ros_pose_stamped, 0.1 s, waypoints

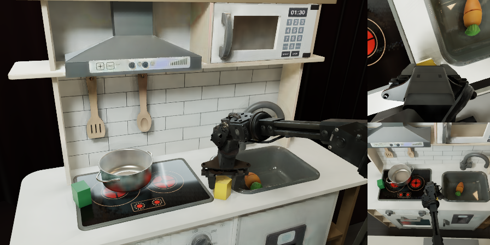R 290 5 35, 25 -10 -96, -38 -93 0, 38. Camera -182 318 407, 84 -39 -39, -41 -91 2
pose: {position: {x: 0.2900, y: 0.0046, z: 0.0350}, orientation: {x: 0.972, y: -0.190, z: 0.133, w: 0.026}}
gripper: {position: 0.0376}

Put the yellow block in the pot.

pose: {position: {x: 0.2853, y: 0.0088, z: 0.0730}, orientation: {x: 0.974, y: -0.182, z: 0.130, w: 0.021}}
gripper: {position: 0.0000}
